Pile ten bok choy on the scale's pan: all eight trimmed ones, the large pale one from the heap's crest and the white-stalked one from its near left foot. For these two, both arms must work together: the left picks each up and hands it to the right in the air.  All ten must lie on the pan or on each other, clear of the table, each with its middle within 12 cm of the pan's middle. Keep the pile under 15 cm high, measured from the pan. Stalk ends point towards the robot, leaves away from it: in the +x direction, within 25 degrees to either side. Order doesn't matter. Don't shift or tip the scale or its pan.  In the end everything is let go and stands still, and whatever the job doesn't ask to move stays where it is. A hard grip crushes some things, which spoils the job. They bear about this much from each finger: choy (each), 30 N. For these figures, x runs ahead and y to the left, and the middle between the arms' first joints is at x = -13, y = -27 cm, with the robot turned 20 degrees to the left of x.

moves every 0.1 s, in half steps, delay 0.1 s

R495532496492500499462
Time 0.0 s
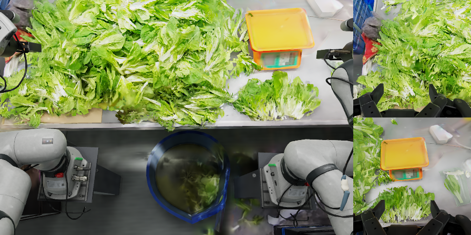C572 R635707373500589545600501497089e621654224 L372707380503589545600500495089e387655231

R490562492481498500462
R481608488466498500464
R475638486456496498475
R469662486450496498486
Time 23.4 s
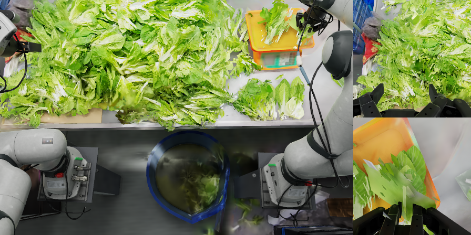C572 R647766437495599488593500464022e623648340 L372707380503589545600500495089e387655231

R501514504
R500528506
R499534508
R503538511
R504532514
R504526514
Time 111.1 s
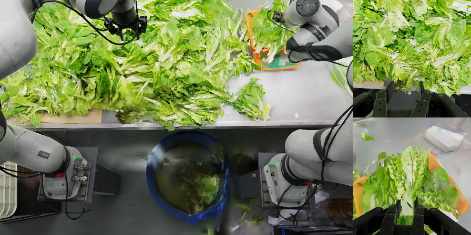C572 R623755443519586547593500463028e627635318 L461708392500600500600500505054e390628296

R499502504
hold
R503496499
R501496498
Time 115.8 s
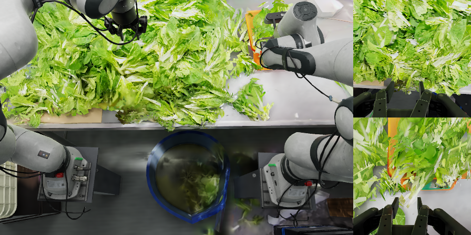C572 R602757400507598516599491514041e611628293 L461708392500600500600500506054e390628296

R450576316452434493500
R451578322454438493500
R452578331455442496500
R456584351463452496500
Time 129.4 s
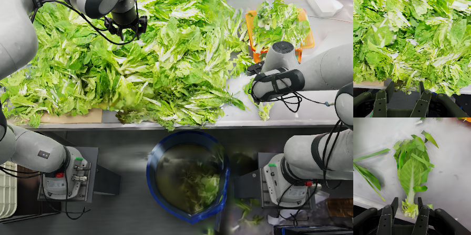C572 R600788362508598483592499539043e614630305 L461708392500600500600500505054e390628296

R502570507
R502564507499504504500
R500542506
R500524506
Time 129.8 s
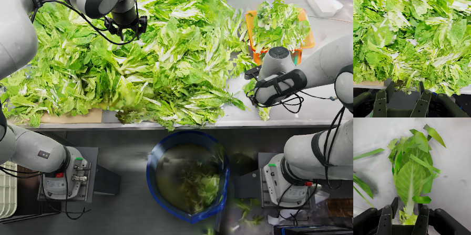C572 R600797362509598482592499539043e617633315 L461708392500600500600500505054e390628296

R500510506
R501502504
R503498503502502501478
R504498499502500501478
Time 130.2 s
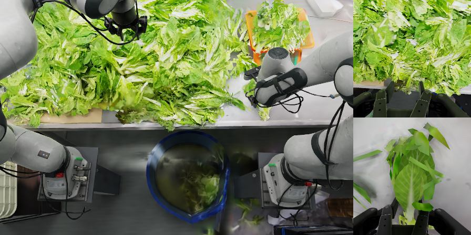C572 R600799362508598482593500538042e618635319 L461708392500600500600500505054e390628296

R503498497500500500481
R501498496500500500491
R501498496
R501498496
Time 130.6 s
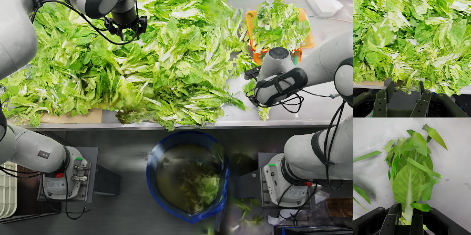C572 R600799363507598482593500537022e619635319 L461708392500600500600500505054e390628296

R501498496
R501498496
R501498496
R501498496
R501498496
R501498496
R501498496
R501498496
R501498496
R501498496
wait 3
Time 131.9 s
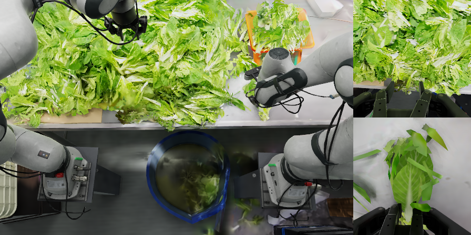C572 R600799362507598482593500537022e618634319 L461708392500600500600500505054e390628296

hold
hold
hold
R501480503
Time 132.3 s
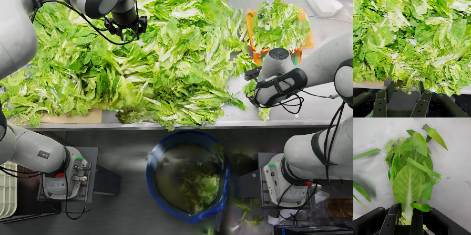C572 R600799362508598482593500537022e618634318 L461708392500600500600500506054e390628296

R501460504
R504422508500502500500
R508392509
R518358516497506495500
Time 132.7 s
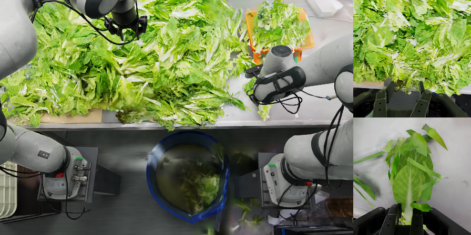C572 R599794363505598482593502536022e617632312 L461708392500600500600500506054e390628296

R526336523497510495500
R529320533497514495500
R528312538495516496500
R530314543494518498500
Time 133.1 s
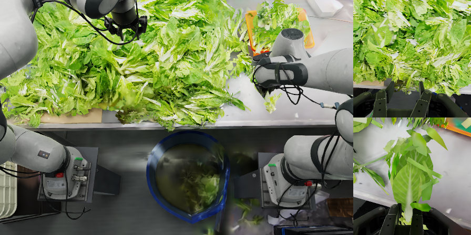C572 R601773366505598480595501531022e611628292 L461708392500600500600500506054e390628296

R533320548492520498500
R539348567490524499500
R548376585487528500500
R562420613484536499500
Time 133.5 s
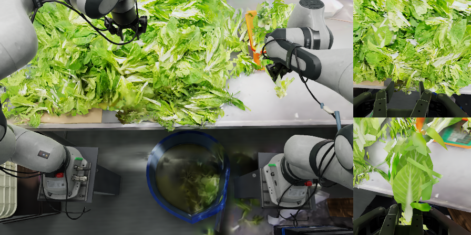C572 R605747373504598480597501523022e610628280 L461708392500600500600500506054e390628296

R575454638482542498500
R587488661477544499500
R592508675475546500500
R596518685473548500500
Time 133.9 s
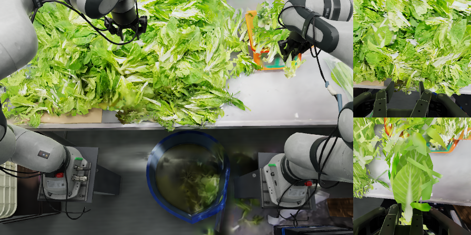C572 R614736390499597477600503506022e614628293 L461708392500600500600500506054e390628296

R598522690473548498500
R598522690475548498500
R598520690475548498500
R593530673478544497500
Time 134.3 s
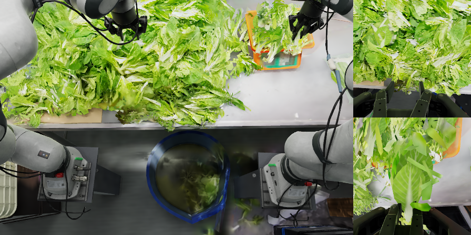C572 R625736414492595471599504486022e626636319 L461708392500600500600500506054e390628296

R589540659478540495500
R576562628480532496500
R563578603483526494500
R549586570487518494500e518616599
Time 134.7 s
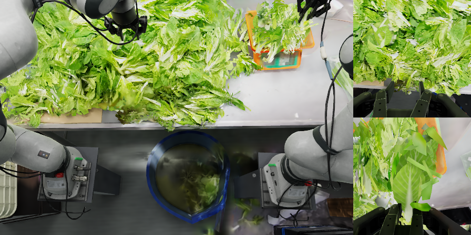C572 R634739434485593467595505470022e634650340 L461708392500600500600500506054e390628296

R541586547488512492500
R534564526490510492500
R527540515492508493500
R527524507492508493500
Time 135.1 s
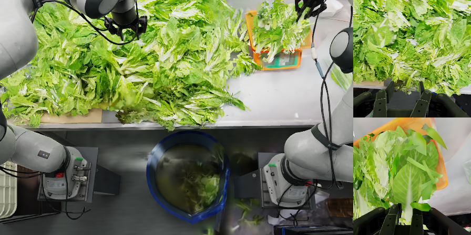C572 R636749441484593466595504468022e635661349 L461708392500600500600500506054e390628296

R529516501492510493500
R530518499492510493500
R528522497492510493500
R526524498494506494500
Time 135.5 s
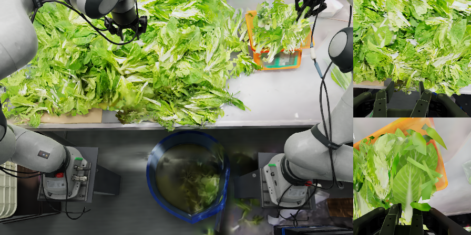C572 R637748442484592465594503466022e635662350 L461708392500600500600500506054e390628296

R519518500496504494500
R510510501
hold
R499494502
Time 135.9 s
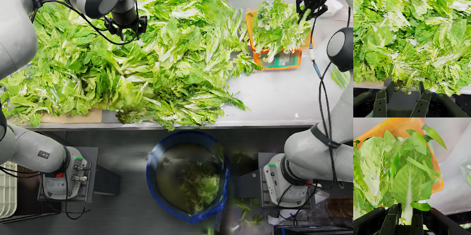C572 R640752441486592463593500464022e636665352 L461708392500600500600500506054e390628296

R496492499
R496494499
R497498497
R497498495
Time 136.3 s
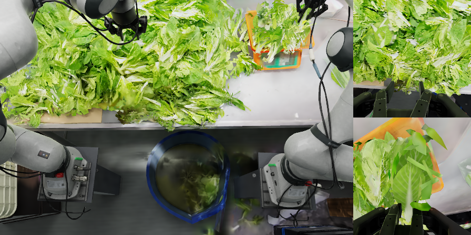C572 R640751442486592463593500464022e636665352 L461708392500600500600500506054e390628296

R499498496
R499498496
R499498496
R499498496
R499498496
R499498496
R499498496
R499500496
R499500496
R501500496
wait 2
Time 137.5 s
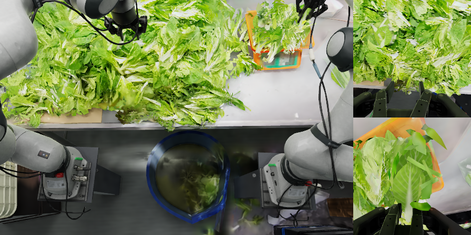C572 R640751442486592463593499464022e636664352 L461708392500600500600500506054e390628296

hold
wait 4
R499514504
R500528506
R500534506
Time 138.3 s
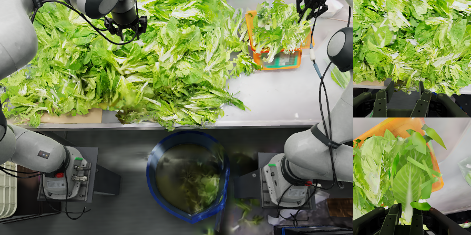C572 R640751441486592463593499464022e636664351 L461708392500600500600500506054e390628296

R501538509
R503530511
R502524513
R502518513502500501513
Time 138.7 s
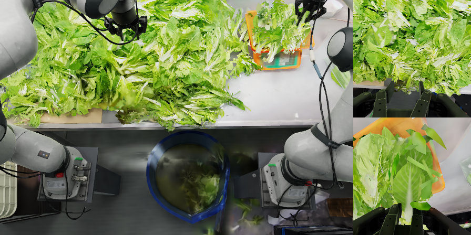C572 R640754440486592462593499464022e636664351 L461708392500600500600500506054e390628296

R502514513502500501513
R502514513502500501511
R502512513
R503492516
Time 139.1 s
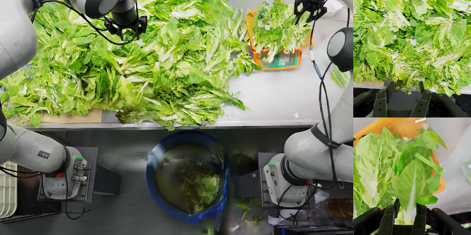C572 R640754440486592462593499464035e636664351 L461708392500600500600500506054e390628296

R505470518
R499444515507500498500
R493424508509500497500
R474416483521500492500
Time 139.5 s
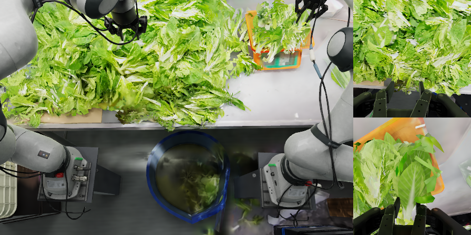C572 R640752442486593465593500464035e636663350 L461708392500600500600500506054e390628296

R457412463533500488500
R439424436544502481500
R444444421537502483500
R435464382538502481500
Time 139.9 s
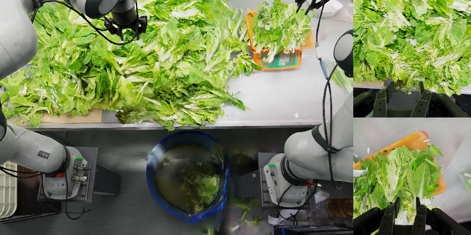C572 R635738447492598484593502464035e632651340 L461708392500600500600500506054e390628296

R453508378522502484500
R445516371533504481500
R436506372547504477500
R427478382561504474500
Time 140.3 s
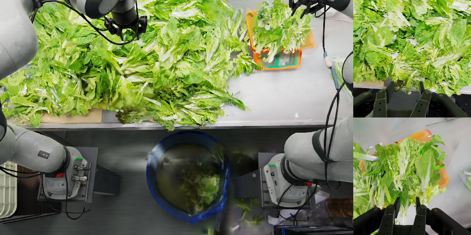C572 R626735436500600502594501465035e624635318 L461708392500600500600500506054e390628296

R422456376566504471500
R434450380561504474500
R449452393555504478500
R476464425538504485500
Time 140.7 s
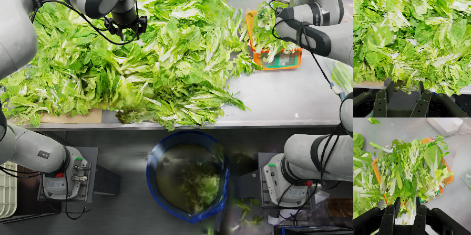C572 R613732424512594532593500464035e614628293 L461708392500600500600500506054e390628296

R494474454523504493500
R504480480511504497500
R507484498506502500500
R504486508
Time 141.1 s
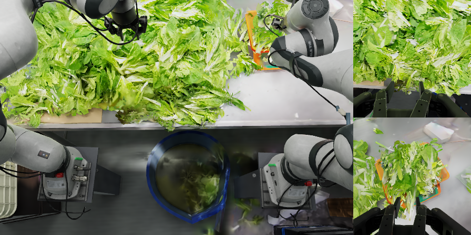C572 R611730415517589542593499464035e609628278 L461708392500600500600500506054e390628296

R501486509
R504486508
R503488505
R501490504
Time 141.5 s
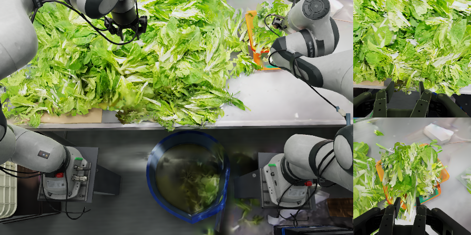C572 R611729415517588543593500463035e609628278 L461708392500600500600500506054e390628296

R499494504
R497496503
R497498503
hold
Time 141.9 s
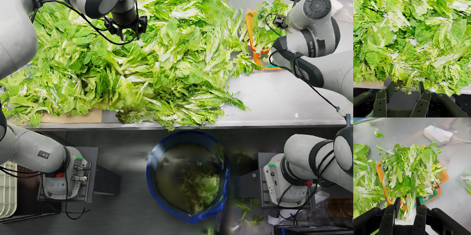C572 R611728416517588544593500463035e609628277 L461708392500600500600500506054e390628296

hold
hold
R498504499
R498504499
R498504499
R498504499
R498504499
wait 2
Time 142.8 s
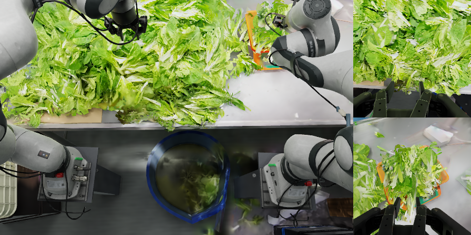C572 R611728416517588544593500463035e609628278 L461708392500600500600500506054e390628296

hold
hold
hold
hold
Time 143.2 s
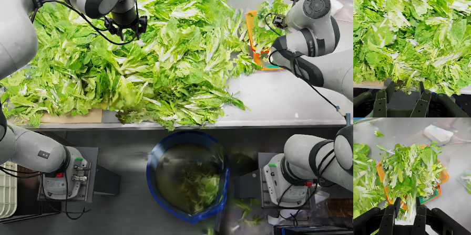C572 R611728416517588544593500463035e609628278 L461708392500600500600500506054e390628296

hold
hold
hold
hold
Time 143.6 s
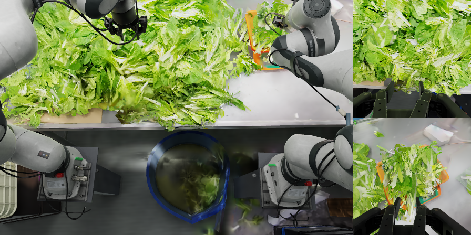C572 R611728416517588544593500463035e609628278 L461708392500600500600500506054e390628296

hold
hold
hold
hold
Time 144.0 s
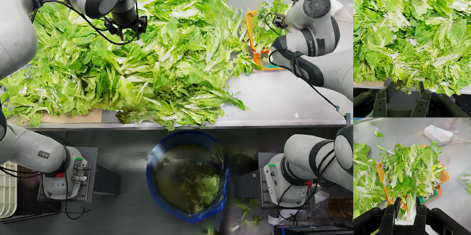C572 R611728416517588544593500463035e609628278 L461708392500600500600500506054e390628296

hold
hold
hold
hold
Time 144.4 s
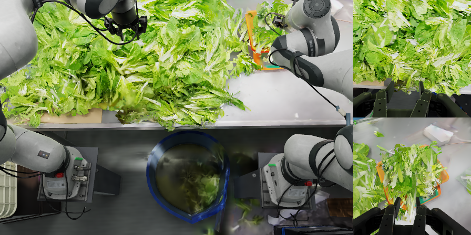C572 R611728416517588544593500463035e609628278 L461708392500600500600500506054e390628296

done
